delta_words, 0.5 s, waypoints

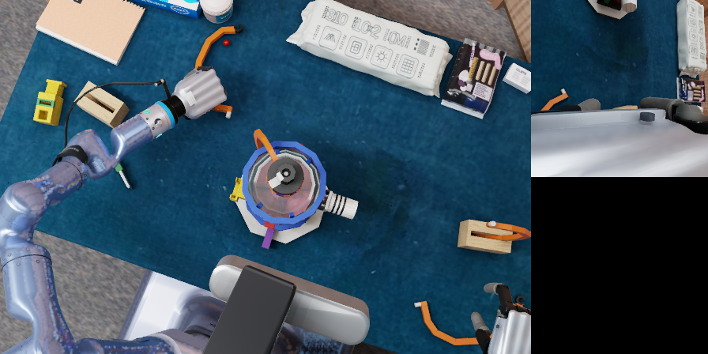R 373 1079 -40, -34 77 55, 29 -47 84, 42, tips -23 75 135, -29 135 135, -29 84 76, -47 87 73, -63 88 64. L -141 1315 403, -6 99 12, 91 0 42, 12, tips 32 90 130, 36 122 128, 36 85 76, 53 87 71, 71 91 66. Camera 1363, 0 99 17, 100 0 0

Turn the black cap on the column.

R right 0 open 6t500501500i500499500 L left 3 down 14 near 11 cw 1 close 12t500500500i500500500
